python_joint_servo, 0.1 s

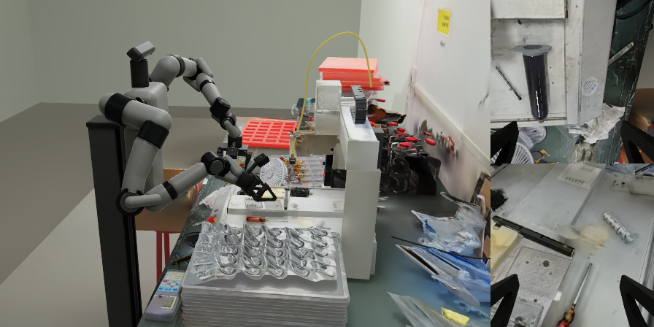R joints 15 35 -11 -149 30 59 9, 437 -88 257, 75 36 -56, 43 -90 0, 90. L joints -53 73 -76 -143 -6 59 -58, 285 174 244, -5 -1 -100, -100 0 5, 89. Camera 532 -1752 972, -10 93 -34, 99 10 0
right.servo_j([0.265, 0.606, -0.184, -2.605, 0.521, 1.033, 0.151])
right.gripper.move(0.090)
left.servo_j([-0.926, 1.274, -1.318, -2.489, -0.106, 1.029, -1.010])
left.gripper.move(0.089)

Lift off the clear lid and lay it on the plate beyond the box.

right.servo_j([0.263, 0.607, -0.184, -2.606, 0.522, 1.031, 0.152])
